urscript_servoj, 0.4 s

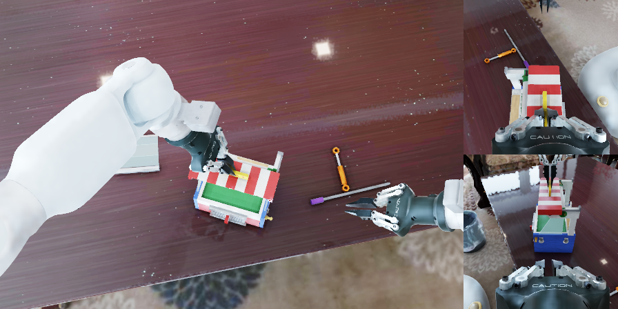R joints -8 2 -49 107 54 -3 -38, 399 -234 178, 33 69 -64, 90 -44 0, 12. L joints -40 -70 90 -67 -51 2 63, 510 -26 187, -22 -44 -87, -89 46 0, 6. Camera 183 38 1148, 35 -7 -93, -19 -98 0
servoj([-0.1434, 0.0419, -0.8602, 1.8714, 0.9363, -0.0505, -0.6570]) # right
rq_move(224) # right
servoj([-0.6947, -1.2293, 1.5683, -1.1686, -0.8887, 0.0293, 1.0997]) # left
rq_move(240) # left

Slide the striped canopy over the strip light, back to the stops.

rq_move(223) # right
servoj([-0.6660, -1.2978, 1.5579, -1.0355, -0.9004, -0.0114, 1.1597]) # left
rq_move(202) # left
